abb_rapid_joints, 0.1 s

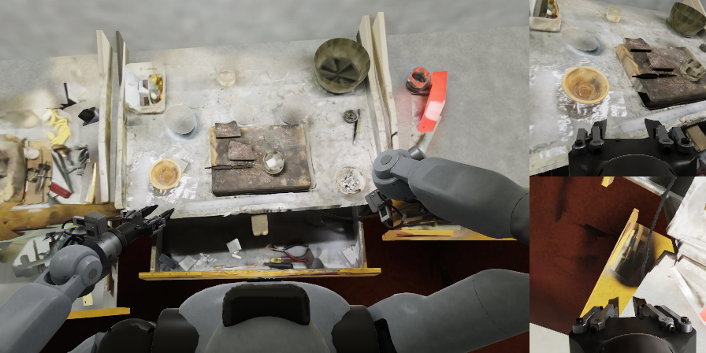R joints -84 -55 35 129 18 -28 -62, 319 -418 190, 7 -52 -85, 91 39 -16, 20. L joints 156 -22 -89 -132 -85 16 2, 340 266 99, 61 -45 -65, -30 -89 33, 55. Camera 44 2 1150, 34 -1 -94, -3 -100 0
T_ROB_R: MoveAbsJ [-83.8,-55.1,35.2,129.0,18.0,-28.1,-62.0], vmax, fine, tool0;
T_ROB_R: g_MoveTo 20.4;
T_ROB_L: MoveAbsJ [155.8,-22.4,-89.5,-131.9,-85.2,16.5,1.6], vmax, fine, tool0;
T_ROB_L: g_MoveTo 55.4;

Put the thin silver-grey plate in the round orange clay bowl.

T_ROB_L: MoveAbsJ [161.1,-15.4,-84.1,-134.2,-92.5,12.2,-9.0], vmax, fine, tool0;
T_ROB_L: g_MoveTo 55.1;
